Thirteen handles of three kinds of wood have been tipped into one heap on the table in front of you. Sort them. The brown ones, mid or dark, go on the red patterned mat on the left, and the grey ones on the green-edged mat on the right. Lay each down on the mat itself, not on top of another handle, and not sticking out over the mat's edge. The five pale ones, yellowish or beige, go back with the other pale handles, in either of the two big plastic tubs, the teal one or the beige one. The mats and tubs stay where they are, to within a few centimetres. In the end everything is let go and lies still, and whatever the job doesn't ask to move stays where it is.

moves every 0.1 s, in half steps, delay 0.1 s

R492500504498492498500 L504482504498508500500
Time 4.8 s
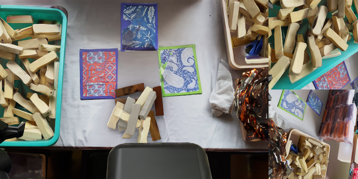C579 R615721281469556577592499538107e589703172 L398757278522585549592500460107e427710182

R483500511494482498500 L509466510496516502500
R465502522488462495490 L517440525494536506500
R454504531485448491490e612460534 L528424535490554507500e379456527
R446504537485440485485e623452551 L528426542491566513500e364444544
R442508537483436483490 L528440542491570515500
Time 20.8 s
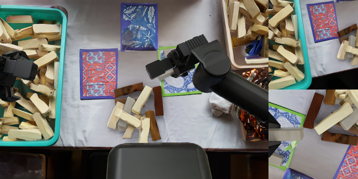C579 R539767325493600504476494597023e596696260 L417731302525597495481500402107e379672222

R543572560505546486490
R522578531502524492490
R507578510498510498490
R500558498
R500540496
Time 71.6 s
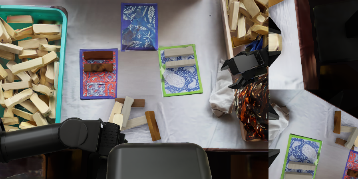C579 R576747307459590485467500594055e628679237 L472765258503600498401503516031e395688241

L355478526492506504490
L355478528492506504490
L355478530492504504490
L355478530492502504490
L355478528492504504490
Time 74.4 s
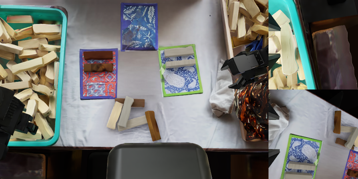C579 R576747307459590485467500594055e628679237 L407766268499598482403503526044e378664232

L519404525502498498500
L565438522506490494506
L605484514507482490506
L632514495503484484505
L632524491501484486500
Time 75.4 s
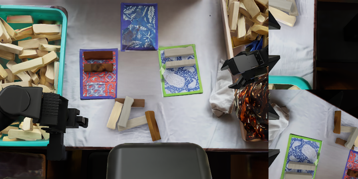C579 R576747307459590485467500594055e628679237 L462762271521598494402521498050e386679236

L641524482503482484500
L639524484505484484500
L639524484505484484500
L639524484505484486500
L639524484505484486500
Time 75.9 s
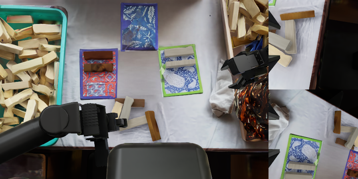C579 R576747307459590485467500594055e628679237 L492768270531595504406532485050e398697235

L625536485503486486500
L611548486503486488500e587568473
L567548488502492494500e561546475
L535542486
L508526498
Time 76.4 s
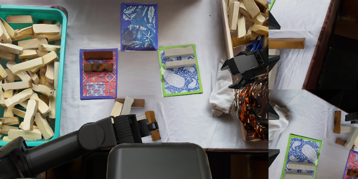C579 R576747307459590485467500594055e628679237 L513778268538592511411539478050e414711231

L504508498
L504500498
L504500498
L504500498
hold
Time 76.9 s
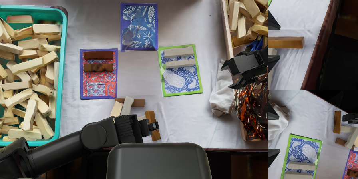C579 R576747307459590485467500594055e628679237 L513779268538592510411539478050e416712231

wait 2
L508516502498498504500
L514530503496498506500
L518534505
L515532509
L512530507
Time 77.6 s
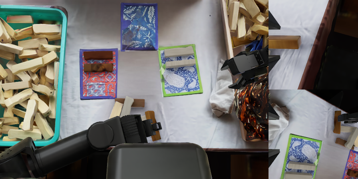C579 R576747307459590485467500594055e628679237 L516786268535593509410536477050e420714232

L512526505
L506512506500500500460
L502502504500500500460
L500498504500500500461
L498498504500500502475
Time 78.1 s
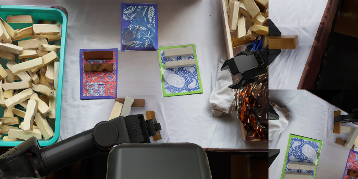C579 R576747307459590485467500594055e628679237 L518789269536593509410537477025e422715233

L498498504500500502475
L498500504500500500475
L498490504
L496478504
L498458504
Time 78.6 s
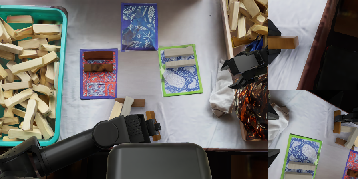C579 R576747307459590485467500594055e628679237 L518786268535593508409536477025e422714233

L500442506
L500450506
L500462508
L498480508
L500490508
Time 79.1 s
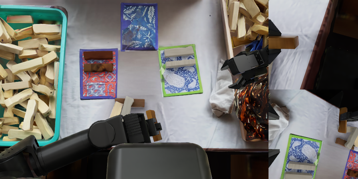C579 R576747307459590485467500594055e628679237 L518778268535593508409536477024e420714233

L498496506
L498496506
L498496504
hold
hold
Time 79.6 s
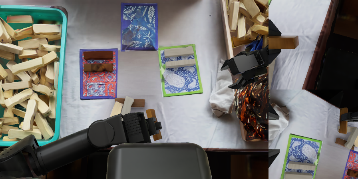C579 R576747307459590485467500594055e628679237 L518778269535593508410536477024e420713233

hold
L489490513500490504490
L477480523498482506490
L451472547495462512490
L426470568491444519490
L412478583489432519490
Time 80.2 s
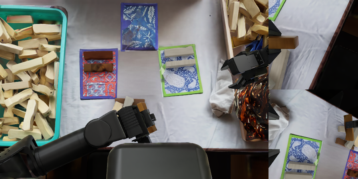C579 R576747307459590485467500594055e628679237 L507772279522597513416526452024e420714233

L409488589487428519490
L407494591483426517490
L407494593481426513490
L407490597479426511490
L407490599478426509490
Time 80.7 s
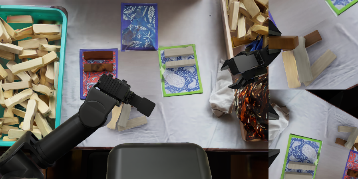C579 R576747307459590485467500594055e628679237 L482770301500600503462503407024e425714237

L421512591482436505490
L432536576484446503490
L462558540488470503490e518488541
L487568519496488500490e511492525
L496556504
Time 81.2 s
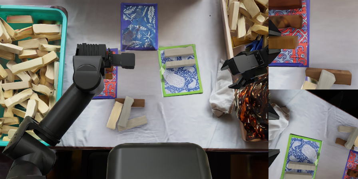C579 R576747307459590485467500594055e628679237 L468781316499600491500491400024e432713247

L498540496
L506530498
L504528496
L504518496498502500514e495494510
L502508496498502500510e489492511
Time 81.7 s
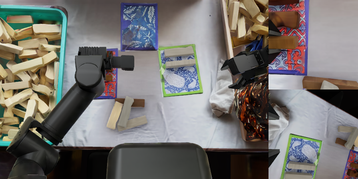C579 R576747307459590485467500594055e628679237 L469787316500600490500490400025e433713248

L494502502502502504508
L496502500
hold
hold
hold
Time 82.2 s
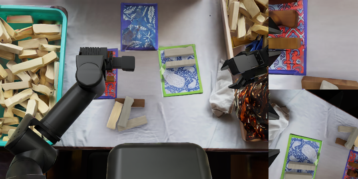C579 R576747307459590485467500594055e627680237 L468787316499600491500491400033e432712249

R484504495502494496500 L500486500
R467508488504490494500 L500468502
R428514472505478490500 L496430506500500498500
R404520463507470484500 L493398510502502496500
R379524455511464481500 L456394506505514482507e405466491
R373526453513462481500 L423404492506522470507e368454465
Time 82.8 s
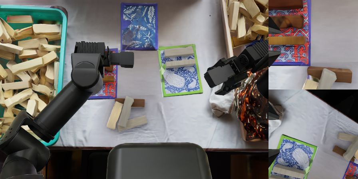C579 R559752300475596485450500586055e622686241 L468770315506599490493490401035e422708247

R371526449513460483500 L385418484508524467512
R371524451513460483500 L384428474504526464508
R371524449515462485500 L384434472500524466513
R369526451517462487500 L391438476498522468510
R371528449517460487500 L417458485499514478506e443444479
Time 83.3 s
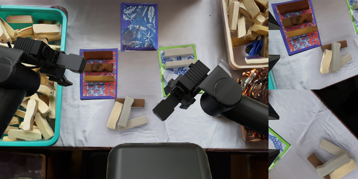C579 R528759289495600494424500565055e604698249 L443750310536592487467499406053e397695237

R373528449517460487500 L441474491497506486500e462454492
R375528451519462487500 L472490494498504494500
R375528451519462489500 L488498501
R385538454518466491500
R400550459518468493500e403510517
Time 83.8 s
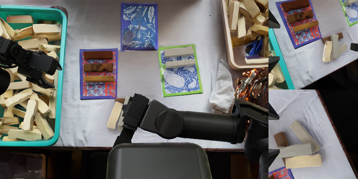C579 R494768276504599513406500534055e579706256 L435747308541590484465500406054e390688235

R440552473512480495500e439502511 Le490484505
R475544489506492496500 Le488482505
R496526500 L496498500
R500508500
hold
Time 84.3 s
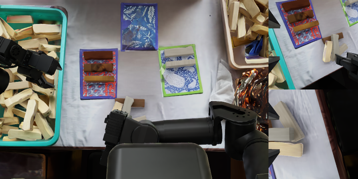C579 R489775274505598518404500528055e569708257 L435747308541590485465500406054e389686236

hold
hold
hold
hold
hold
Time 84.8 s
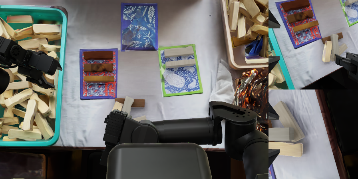C579 R489775274505598518404500528055e569708257 L435747308541590484465500406054e389686236

hold
R502516504498500502506
R502532506496500502506
R506538508498500498505
R502534506
R498528502
R498526502
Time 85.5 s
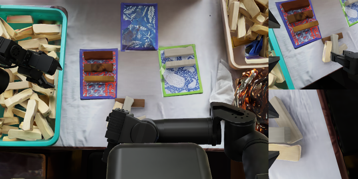C579 R489783276505598517404500528061e569708256 L435747308541590484465500406054e389686236

R498514500498500500460
R498504498498500500460
R498500498500500502460
R498498500500500502469
R498498500500500500470
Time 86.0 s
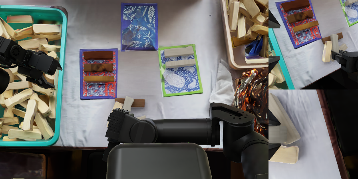C579 R489785276505599517404500528031e568709256 L435747308541590484465500406054e389686236

R498498500500500500470
hold
R498488500
R498478500
R500460502
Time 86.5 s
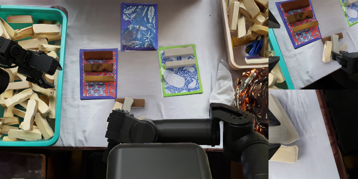C579 R489783275505599516404500527031e569708256 L435747308541590484465500406054e389686236

R502446504
R498452506
R498466506
R500484504
R502494502
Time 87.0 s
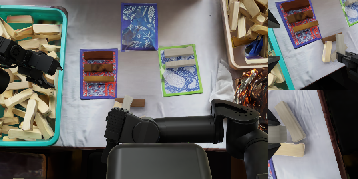C579 R489774276504599516404500527031e570707258 L435747308541590484465500406054e389686236

hold
hold
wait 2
R513498513500510500490
R525498525500520500490
R555498549500540500490
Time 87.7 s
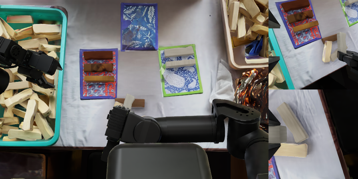C579 R492774278506599516406500534031e573707257 L435747308541590484465500406054e389686236

R576496566500554500490
R591496581502564500490
R595494585502568500490
R597496587500570500490e526488507
R597496589500572500490e519484515
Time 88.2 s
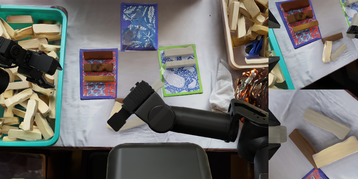C579 R516773300514599510445500583031e580706257 L435747308541590484465500406054e389686236

R597492593502570498490
R599494591502570498490
R580522572502556500490
R559548555500542500490
R527564525498522500490e472504504
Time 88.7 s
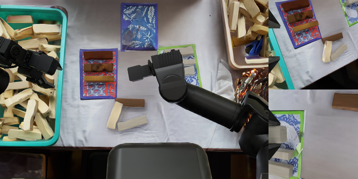C579 R536778318518598503490499600031e579705258 L435747308541590484465500406054e389686236

R508566508500508500490e474506499
R500550498
R500536496
R498528496
R498524498
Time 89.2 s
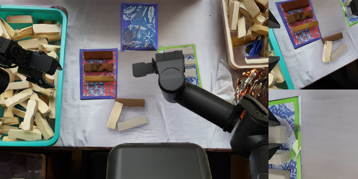C579 R537788319518598503492498600031e575706258 L435747308541590484465500406054e389686236

R496516498498500500514
R498506498498500500510
R498502498500500500508
hold
hold
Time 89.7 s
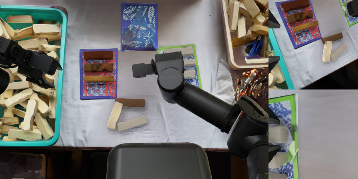C579 R536790318518598502492499600040e574706258 L435747308541590484465500406054e389686236

hold
R494482500
R492464498
R482428493
R473402485500498502500
R441430451500490508506
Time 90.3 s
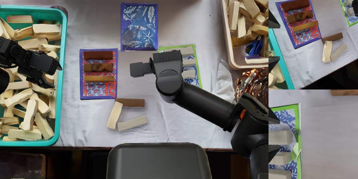C579 R532777315517598501493500600040e576706258 L435747308541590484465500406054e389686236

R425472418501486510506
R416500388497484512505e495512486
R414506387497484512500e487512487
R414504391497484512506
R412506389495484512506
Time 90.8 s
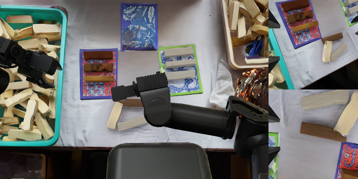C579 R512773292507600503481499598047e575708256 L435747308541590484465500406054e389686236

R420520394495486512500
R424530400495486510500
R454540434496492506500
R480544467
R499528488
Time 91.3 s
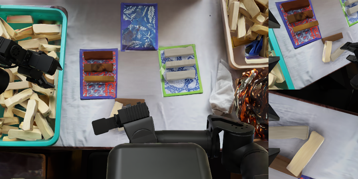C579 R498781274499600501472499596051e568713248 L435747308541590484465500406054e389686236

R500508494
hold
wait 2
R498516500
R498532500498498498500
R500538496
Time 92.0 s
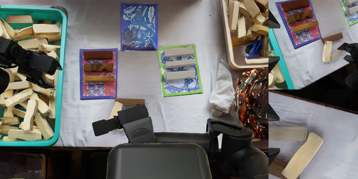C579 R497786274500600500472500596051e567715245 L435747308541590484465500406054e389686236

R500536498
R500532496
R502528496
R500516498500500500460
R500506498500500500460
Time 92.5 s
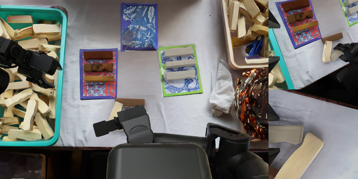C579 R497792273500600500472500596040e566716243 L435747308541590484465500406054e389686236

R500500500500500500460
R500500500500500500469
R500500500500500500469
R500500500500500500469
R500488500
R500476500
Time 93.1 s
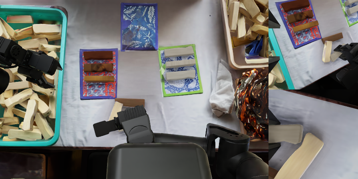C579 R497791273500600499472501596032e566715243 L435747308541590484465500406054e389686236

R500456502
R502442504
R500450506
R500464506
R502482502
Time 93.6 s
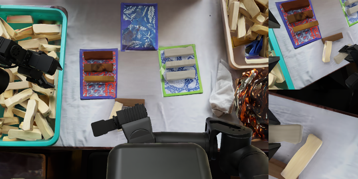C579 R497780273500600499472501596032e567714247 L435747308541590484465500406054e389686236

R502494502
hold
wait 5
R517498511
R533494524500504500490
R567490550500510500490
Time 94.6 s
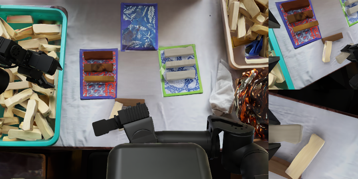C579 R500779275500600499473501596032e572712248 L435747308541590484465500406054e389686236

R590486569500512500490
R611482584500514500490
R615480586500516500490
R617480588500516500490
R615480586500516500490
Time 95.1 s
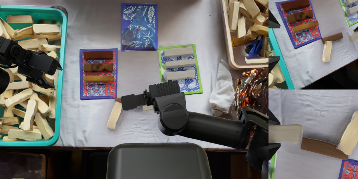C579 R529775295500600497485503599032e589707250 L435747308541590484465500406054e389686236

R607500580502516500490
R594522573502514498490
R558552539498508498490
R527570517
R504562498
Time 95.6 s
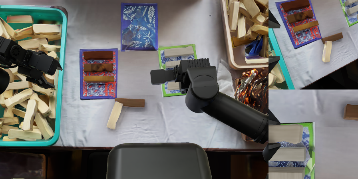C579 R545783308500600498492502600032e596704250 L435747308541590484465500406054e389686236

R500544496
R496530498
R498528498
R498516498500500500514
R498506498500500500510
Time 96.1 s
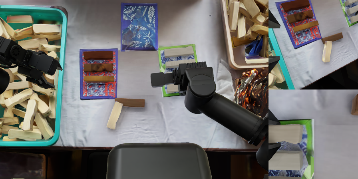C579 R545791307501600498492502600032e593706248 L435747308541590484465500406054e389686236

R496502498500500502508
R496502498
hold
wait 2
R498484500 L512506493502512506500
R498466500 L523514485505524510500
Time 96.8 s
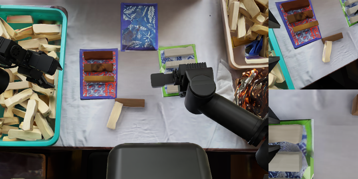C579 R544789306500600497492503600040e596705248 L436748307538591484460500408054e390687237

R506430504 L552526467511548515500
R512400507502498502500 L572536454515568523500
R543394510501490516510 L589542445521580523500
R575400508500484528510 L593542445525582521500
R605408508500484534507 L595544443529584516500
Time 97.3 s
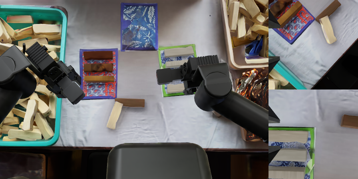C579 R553766307484599494482503598049e609696245 L453758296507599488413500450054e395692240

R608414504498482536500 L597544441531584512500e529522516
R610422504496484532506 L595544439532584506500e527522513
R605428506496484530506 L595542439532586502500
R578450504495490520500e527470480 L589554443530578498500
R558468505497496510500e511486489 L585566445528572494500
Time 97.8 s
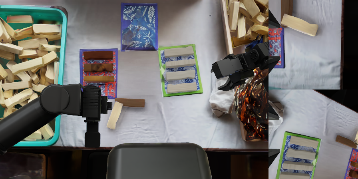C579 R573749307461591487468500595055e625683237 L473769285502599515401500515054e401697242

R522488499498498506500 L554560459514544495500
R512498501 L526550470502520498500
L506528492500506500500
L501512490
L502504496
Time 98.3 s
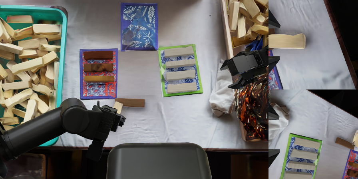C579 R575747307459590486467500594055e627682236 L480779280508597521407500536054e405701241

L502504496
L502502496
L502502496
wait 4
L502516502498500502500
L504532506494502504500
L506536508
L507530514
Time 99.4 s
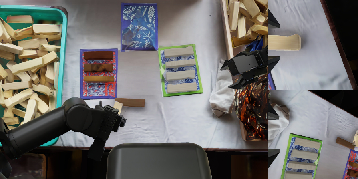C579 R576747307459590486467500594055e627682236 L481785280507598518407500537054e407703242

L503528510
L503526510
L500514508500498500460
L502502506500498500460
L500498506500500500460
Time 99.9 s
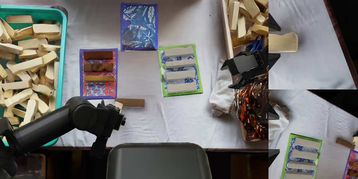C579 R576747307459590486467500594055e627682236 L482789280506598517407500537034e410704243

L500498506502500498466
L500498506502500498466
L498498504502500500466
L500488502
L500476502
